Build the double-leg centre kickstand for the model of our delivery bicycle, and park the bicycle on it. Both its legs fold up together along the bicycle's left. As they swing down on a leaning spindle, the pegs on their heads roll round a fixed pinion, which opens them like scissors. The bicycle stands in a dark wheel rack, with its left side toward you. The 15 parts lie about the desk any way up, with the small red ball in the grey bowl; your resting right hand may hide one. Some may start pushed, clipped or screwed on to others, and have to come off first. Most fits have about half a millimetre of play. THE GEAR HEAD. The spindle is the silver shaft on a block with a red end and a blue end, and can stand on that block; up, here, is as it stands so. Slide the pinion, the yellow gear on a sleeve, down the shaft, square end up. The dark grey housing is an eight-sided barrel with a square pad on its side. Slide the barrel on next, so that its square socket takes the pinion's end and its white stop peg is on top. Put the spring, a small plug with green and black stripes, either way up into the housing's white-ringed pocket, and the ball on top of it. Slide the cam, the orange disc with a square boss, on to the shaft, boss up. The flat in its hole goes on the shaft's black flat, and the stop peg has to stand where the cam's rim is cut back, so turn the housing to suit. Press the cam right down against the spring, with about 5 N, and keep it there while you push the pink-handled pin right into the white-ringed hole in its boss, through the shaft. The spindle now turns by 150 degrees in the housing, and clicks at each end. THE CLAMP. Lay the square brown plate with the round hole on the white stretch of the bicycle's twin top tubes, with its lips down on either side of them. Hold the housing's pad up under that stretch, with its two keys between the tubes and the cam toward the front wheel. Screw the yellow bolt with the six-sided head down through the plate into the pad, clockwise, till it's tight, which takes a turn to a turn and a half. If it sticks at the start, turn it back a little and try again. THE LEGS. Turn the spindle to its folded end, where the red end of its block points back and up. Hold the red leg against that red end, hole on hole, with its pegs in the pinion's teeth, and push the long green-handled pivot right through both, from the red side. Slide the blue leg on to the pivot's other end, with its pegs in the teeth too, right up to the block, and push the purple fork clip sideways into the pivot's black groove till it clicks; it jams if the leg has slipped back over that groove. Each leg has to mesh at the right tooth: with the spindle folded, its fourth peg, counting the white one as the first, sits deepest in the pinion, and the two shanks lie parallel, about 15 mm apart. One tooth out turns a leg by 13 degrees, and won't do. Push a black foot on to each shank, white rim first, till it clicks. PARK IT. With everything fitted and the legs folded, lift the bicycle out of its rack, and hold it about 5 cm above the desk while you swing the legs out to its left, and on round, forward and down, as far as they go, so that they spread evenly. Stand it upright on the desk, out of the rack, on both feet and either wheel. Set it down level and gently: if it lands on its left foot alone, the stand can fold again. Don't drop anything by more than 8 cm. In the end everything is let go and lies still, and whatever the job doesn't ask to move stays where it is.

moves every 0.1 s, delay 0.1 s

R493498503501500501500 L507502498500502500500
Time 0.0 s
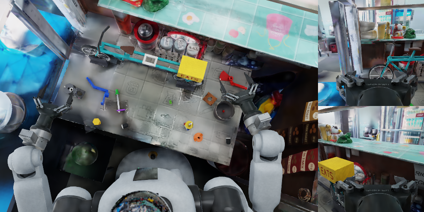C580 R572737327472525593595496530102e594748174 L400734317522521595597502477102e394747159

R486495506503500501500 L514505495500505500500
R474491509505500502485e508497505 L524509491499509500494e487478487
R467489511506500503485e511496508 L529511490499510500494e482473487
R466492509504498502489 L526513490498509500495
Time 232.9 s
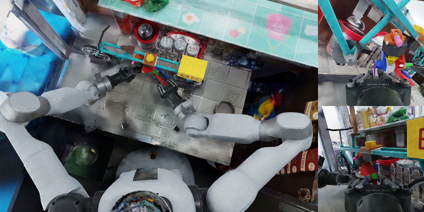C580 R496766339447519583585511552025e614708267 L482783355585516550550444434013e384691279

hold
R503499496 L496500497
R506498492 L493500495
R507500484499498498500 L485498492
R508501479497497496500 L481496488
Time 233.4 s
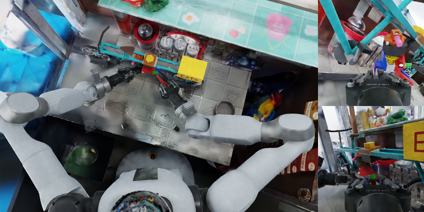C580 R498765337447520583585511552025e616707265 L480782353585517550550444434013e383690278

R504504479495494493500 L479496486501501502500
R500505481494491490500 L482495484502502503500
R497507484494490488500e510487486 L488495484504503507500
R495507485493489487500e507489490 L494497483506504511500
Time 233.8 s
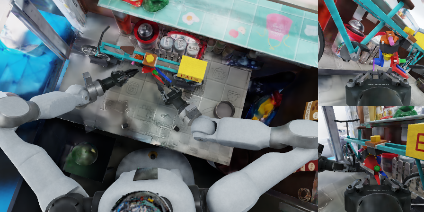C580 R499768330443532575580504559025e620701260 L472781348585519549551448432013e378686274

R487508483494488489500 L501494482507505513500
R481507483495488490500 L505494480508505514500e494474491
R473510480496488492511 L511488481507505512500e492477488
R468509480498488495511 L513484484505504510500
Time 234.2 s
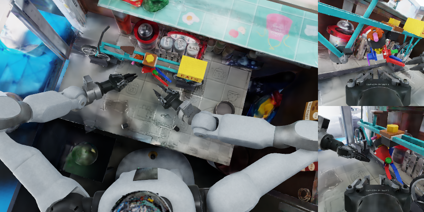C580 R494772323438548562570498571026e620698260 L472778342583530546555467423013e377675272

R469510481499488496508 L515483486504504509500
R473512482499487497507e489508515 L518481483504505510500e501474492
R475512481499486497505e490508512 L521478482504505512500e501471490
R481511485499490498500 L520477487504504509500
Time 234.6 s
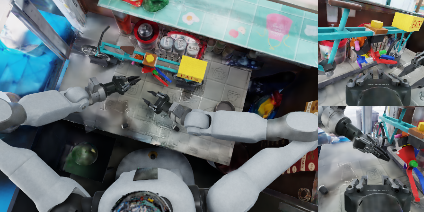C580 R482775315431553549556496583038e616699267 L477772336580540544555481418013e378664269

R485509484499487500500 L522478484504505509500
R486510479499483500500 L521479483505505511500
R494508490500490499500 L516483487503504507500
R493507488500489500500 L511490490502503504500
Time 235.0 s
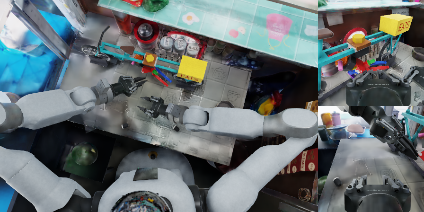C580 R476779308423554535539496592040e614700270 L485762332577548543552494415013e381652267

R490509481500483501500 L507493493502502505500
R490512480500482501500e494505507 L506494494501502504500
R490512481500482501500e492506508 L504497497
R489511480499482501500 Le497503499
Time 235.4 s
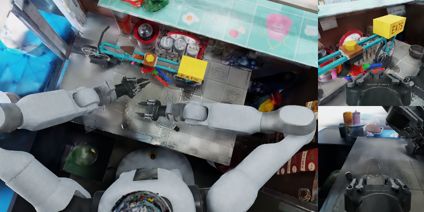C580 R472782301416552516517497599040e611700273 L488759330575551542550498413013e384647266

R489511481500482500500 Le497503499
R490510481500482500500
R491509483500484501500
R494508489500489500500e489507510
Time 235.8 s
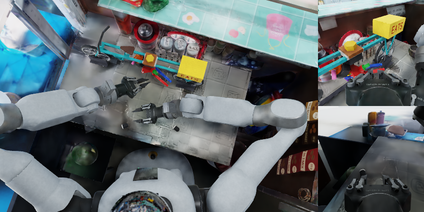C580 R468785292414551493491497600040e606702278 L488759330575551542549498413013e383647266

R496508491500491500500e491508507
R495506491500492500500
R495505492500493500500
R495503492500493501500
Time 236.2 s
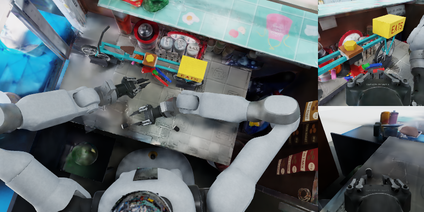C580 R466787288416551482478497598040e602703281 L488760329575552541549498413013e383648266

R496504494500494501500
R497505494499495500500
R497504492499494500500
R497503494500495500500
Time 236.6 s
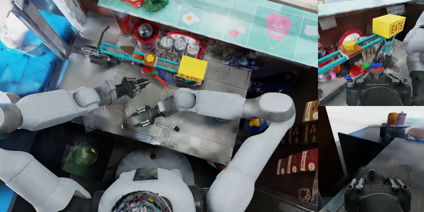C580 R464788286417550475470497595040e599704284 L488760329575552541549498413013e383648266

R499503497
R500502498
R500502498
R500502498
R500502498
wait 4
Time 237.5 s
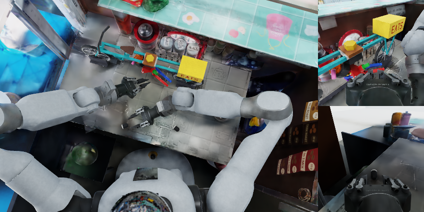C580 R464789285418550473467497594040e597705285 L488760329575552541549498413013e383648266

hold
R499505500500500500494
R498510500500500500494
R495511499
R493508499
R492505498
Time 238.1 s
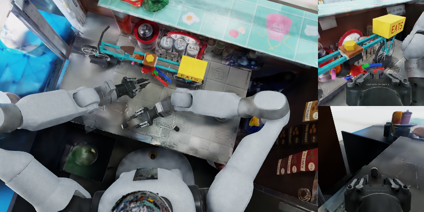C580 R462792284418550472467497594034e596706286 L488760329575552541549498413013e383648266

R493505499
R496504500
R496504500
R494504500
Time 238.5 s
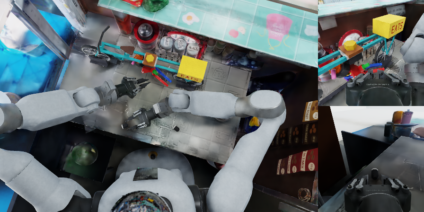C580 R460794283418550472467497594034e594708287 L488760329575552541549498413013e383648266

R494503499
R497502500500501500473
R499501502500501500473
R500500502500501500482
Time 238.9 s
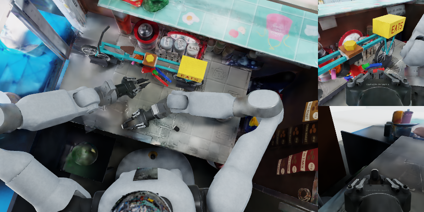C580 R458795283418550473467497594023e593709287 L488760329575552541549498413013e383648266

R500500502500500500489
R500500501500500500489
R500499501500501500489
hold
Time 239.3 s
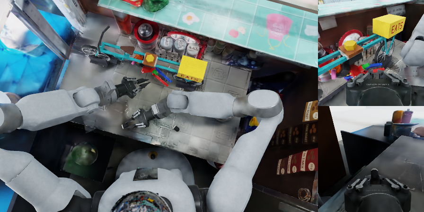C580 R458795283418550473467497594020e593709287 L488760329575552541549498413013e383648266

hold
hold
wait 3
R500495500501501499490
R501489501
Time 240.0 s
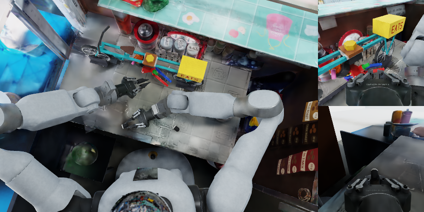C580 R459795283418550473468497595020e593708287 L488760329575552541549498413013e383648266

R502482501503504497490
R504480503506507494490
R505480499508510493490
R505483499509512492490
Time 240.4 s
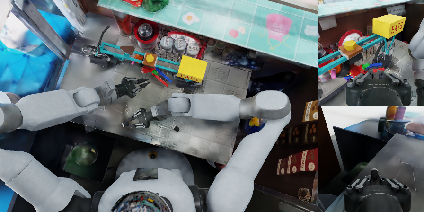C580 R460789285420558484476493597020e597704285 L488760329575552541549498413013e383648266

R506485496509512491490
R506484496509511491490e507498495
R506484497509511491490e502500499
R505485497509512492490
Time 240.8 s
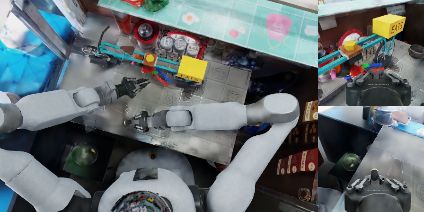C580 R464784286428569508494482598020e601701283 L488760329575552541549498413013e383648266

R507487498510511493490
R509488498510510494490e489498509
R518492506512508497490e498491503
R525496512514506499490
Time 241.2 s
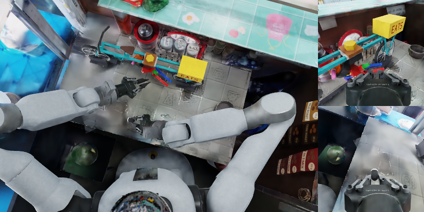C580 R468780288439573531509467594020e599702284 L488760329575552541549498413013e383648266

R520501509508504499490
R520502508508503500490e507488496
R526500517512504501490e511484493
R527502514510504500490
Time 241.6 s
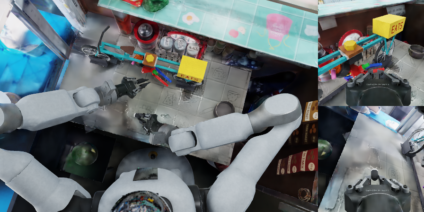C580 R477778294441566547515452586020e603699282 L488760329575552541549498413013e383648266

R527502514510504501490
R528501518513505502490
R527505514510505501490e508495492
R527505514510505501490e506495494
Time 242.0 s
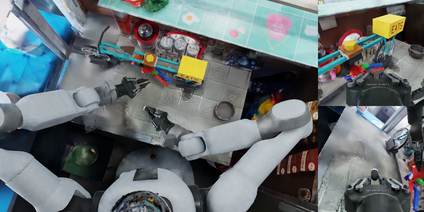C580 R488778300443555561522438576020e609697276 L488760329575552541549498413013e383648266

R529502519513504501490
R528505516510504500490
R529506517510505500490
R530502519512505501490
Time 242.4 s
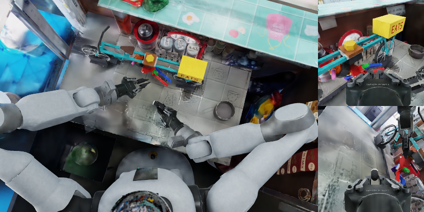C580 R498778307446542573527427563020e612697273 L488760329575552541549498413013e383648266

R528506516510505501490
R528505517511505501490
R530504519512505501490
R528505516510504500490
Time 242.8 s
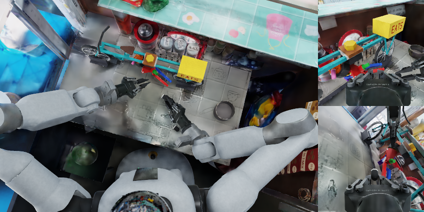C580 R508777314450527582533418547020e614700269 L488760329575552541549498413013e383648266

R525504515510504500490
R522503515510504501490e505513489
R519504513508503501490e506513488
R517502512506503500490
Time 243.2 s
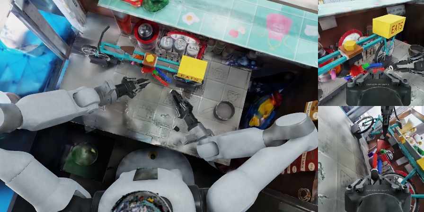C580 R517778320455515588537413533020e616704266 L488760329575552541549498413013e383648266

R511501511505502500490
R506499510505502501490
R502500509504501501490e502510494
R500500508503500500490e503510491
